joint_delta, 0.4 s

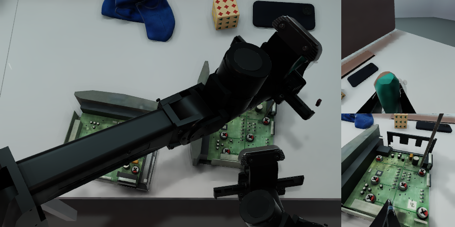R joints 59 68 9 26 46 25, 234 -142 56, 89 13 -44, 14 -99 -1, 0. L joints -59 112 98 -2 -6 2, 338 -201 273, 56 -77 -30, -81 -59 0, 20. Camera 11 -2 847, 38 2 -93, 0 -100 -2

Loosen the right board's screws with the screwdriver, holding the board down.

R501506493490487502500 L570529553458770581480
